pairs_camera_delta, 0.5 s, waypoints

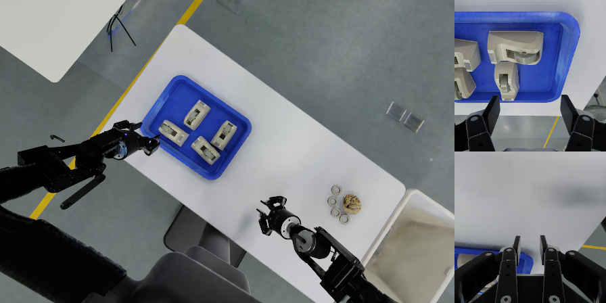R 123 196 868, -37 -16 91, -45 89 -3, 29. L -263 -68 826, 26 -35 90, -82 -57 2, 71. Camera 1003, 0 -3 -100

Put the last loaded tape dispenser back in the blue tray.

R: position x=+0 y=+0 z=+0 grip=+1 | L: position x=+0 y=-1 z=+1 rotation rx=-0.1 ry=+0.0 rz=-0.2 grip=+1
